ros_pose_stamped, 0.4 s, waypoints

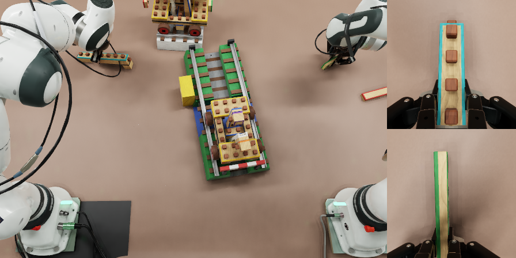R 592 -552 15, 0 0 -100, -84 -54 1, 17. L 604 428 28, 5 34 -94, 98 -17 -1, 32. Camera -93 19 1035, 35 1 -94, 0 -100 -1
right_pose: {position: {x: 0.5919, y: -0.5517, z: 0.0152}, orientation: {x: 0.877, y: -0.480, z: -0.001, w: 0.003}}
right_gripper: {position: 0.0165}
left_pose: {position: {x: 0.6040, y: 0.4283, z: 0.0277}, orientation: {x: -0.755, y: -0.632, z: -0.129, w: 0.115}}
left_gripper: {position: 0.0324}

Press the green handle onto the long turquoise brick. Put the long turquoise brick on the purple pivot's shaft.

right_pose: {position: {x: 0.5907, y: -0.5516, z: 0.0172}, orientation: {x: 0.877, y: -0.481, z: 0.000, w: 0.002}}
right_gripper: {position: 0.0000}
left_pose: {position: {x: 0.6037, y: 0.4284, z: 0.0276}, orientation: {x: -0.755, y: -0.632, z: -0.129, w: 0.116}}
left_gripper: {position: 0.0000}
